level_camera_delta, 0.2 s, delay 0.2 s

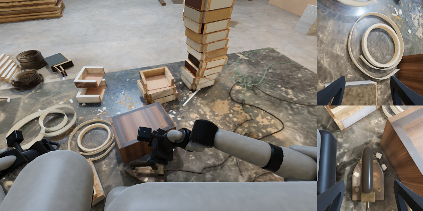R -35 544 277, -62 78 3, 4 0 100, 65. L -419 557 293, 1 73 68, 74 -46 49, 59. Base. Camera 740, 0 72 69, 100 1 0

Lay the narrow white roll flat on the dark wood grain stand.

R500500500500500500499 L510515548484494514501 B500500501
